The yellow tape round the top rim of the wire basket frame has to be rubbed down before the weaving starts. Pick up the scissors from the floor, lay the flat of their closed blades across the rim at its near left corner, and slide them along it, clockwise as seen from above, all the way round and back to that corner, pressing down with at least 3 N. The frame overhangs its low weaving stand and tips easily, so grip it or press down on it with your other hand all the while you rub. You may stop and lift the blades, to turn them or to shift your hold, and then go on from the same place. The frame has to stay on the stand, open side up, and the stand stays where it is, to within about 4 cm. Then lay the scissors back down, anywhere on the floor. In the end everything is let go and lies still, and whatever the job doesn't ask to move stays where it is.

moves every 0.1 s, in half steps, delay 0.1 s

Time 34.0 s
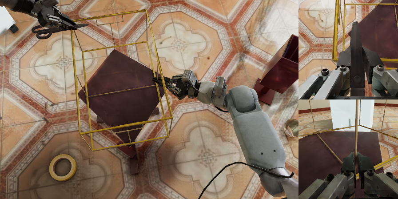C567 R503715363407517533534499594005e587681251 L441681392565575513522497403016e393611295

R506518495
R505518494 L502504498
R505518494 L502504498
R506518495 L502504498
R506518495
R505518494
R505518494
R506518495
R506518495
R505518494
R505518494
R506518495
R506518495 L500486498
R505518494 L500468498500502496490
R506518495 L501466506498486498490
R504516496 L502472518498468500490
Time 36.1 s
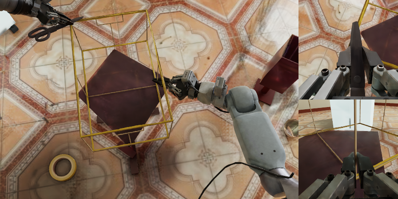C567 R503715363407517533533499594005e587681251 L438680396555577531555493417016e383609286

R504514496 L517478511498468498490e484478481
R504514496 L511482509498468500490
R504514496 L511482507498468498490
R504514496 L515480509498468496490
R504516496 L513482509496468496490
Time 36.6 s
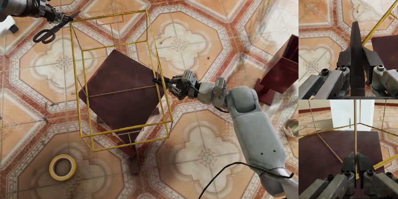C567 R503715363407517533533499594005e587681251 L437679399542579544579491440016e380606281

R504516496 L505478512496468500490
R504514498 L503480512496466500490
R504514496 L505492510498470498490
R504514496 L509500507498476496490
R504514496 L510502505500480496490e513474507
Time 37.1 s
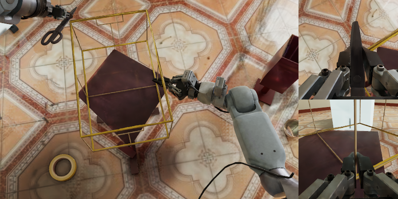C567 R503715363407517533533499594005e587681251 L435680401526582551595488469016e382596282

R504514496 L512494505502490496490e517464507
R504514496 L510494501
R504514496 L508500503
R504514496 L510498501
R504514496 L510504499e515476507
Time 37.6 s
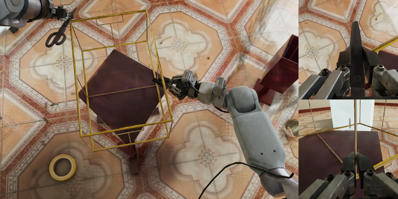C567 R503715363407517533534499594005e587681251 L436681402525581553596488474016e384593283

R504514496 L510508499e519470508
R504516496 L508506495
R504516496 L507506493
R506516495 L507504491
R506516495 L507504491
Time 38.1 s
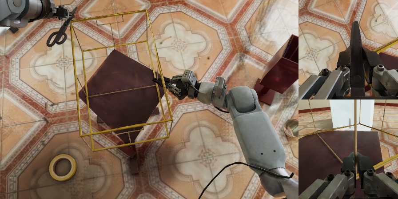C567 R503715363407517533534499594005e587681251 L436681403525580554596488474016e386590284

R504516496 L507504493
R504516496 L507504493
R504516496 L507504491
R506516495 L507504491
R506516495 L507504493
R504516496 L507504493
R504516496 L507504491
R506516495 L507504491
R506516495 L507504493
R504516496 L513506493498500500490
R504516496 L520506494498498500490
R506516495 L530506493498496498490
R506516495 L536506493498496496490e523476512
R504516496 L543506490496496496490e529472516
R504516496 L541506488496496498490
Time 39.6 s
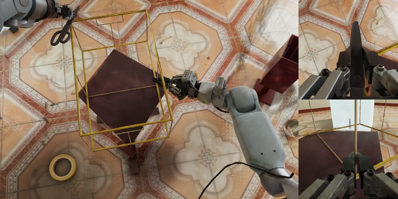C567 R503715363407517533534499594005e587681251 L439681404522580555597488478016e389588286

R504516496 L543506490498496498490
R504516496 L543506492498494498490
R504516496 L547506492496494496490e527484516
R504514496 L547508492496494496490e529482516
R504514496 L540506493498494498490
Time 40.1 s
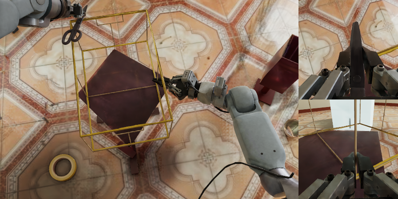C567 R503715363407517533534499594005e587681251 L446681405518580557598488485016e394584289

R504514496 L539506491498494498490
R504514496 L545506492
R504514496 L550506494500502498490
R504514496 L546506494
R504514496 L544506494502502498490
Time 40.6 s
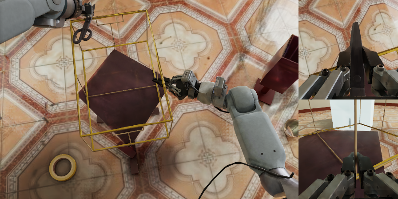C567 R503715363407517533534499594005e587681251 L453681406515580558599489489016e399583293

R504514496 L546506494502502500490
R504514496 L546508494
R504514496 L548506494502502498490
R504514496 L544506494
R504514496 L543508492500502498490
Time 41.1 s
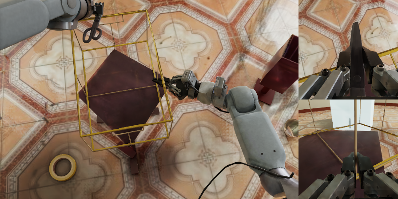C567 R503715363407517533534499594005e587681251 L461681408514577562599491489016e403583295

R504514496 L548508494502502498490
R504514496 L544508494
R504514496 L543508492
R504514496 L545508492
R504514496 L544508494e513516513
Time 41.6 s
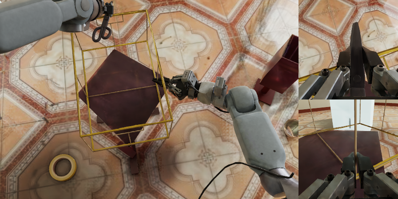C567 R503715363407517533534499594005e587681251 L468681409514576563599492489016e407583297

R504514496 L544508494e511518513
R504514496 L544508494496504498490
R504514496 L544508494496506498490
R504514496 L544508496496506498490
R504514496 L542508496498506496490
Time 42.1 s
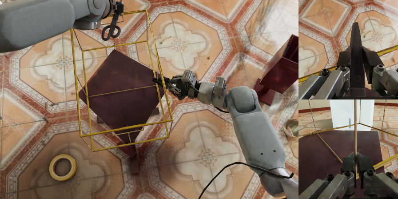C567 R503715363407517533534499594005e587681251 L475681410514576563599492487016e411585300

R504514496 L544508494498506496490e511516511
R504514496 L542508494496506498490e511518511
R504514496 L546508494496508498490
R504514496 L546508494498508496490
R504514496 L544508494496506496490
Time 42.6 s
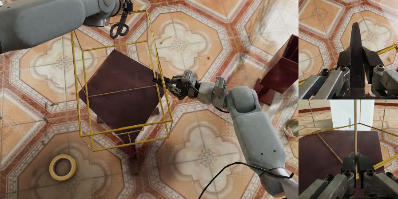C567 R503715363407517533534499594005e587681251 L483681412518576562598492482016e415588303

R504514496 L544508496496510496490
R504514496 L546508496495514494490
R504514496 L540508497496516496490
R504514496 L544508496498518496490
R504514496 L542508496498518496490
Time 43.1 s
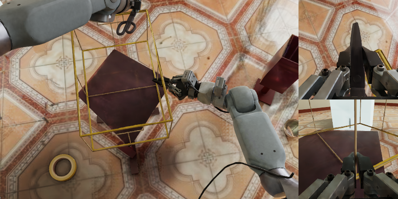C567 R503715363407517533534499594005e587681251 L492681413526576559595490471016e419589304

R504514498 L534508495496516496490
R504514498 L528508494496512496490
R504514496 L525506492496514498490
R504514496 L525506488498520498490e518492502
R504514496 L525506488498522498490e518490502
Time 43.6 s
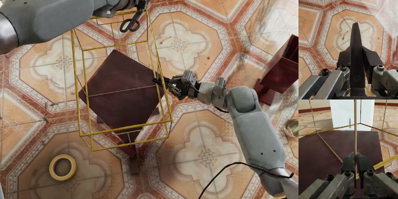C567 R503715363407517533533499594005e587681251 L498681414535576554590488458016e421590306

R504514498 L519506486496524500490
R504514498 L521506486496526500490
R504514498 L517506490498516500490
R504514498 L511508491
R504514496 L509508489e510494501
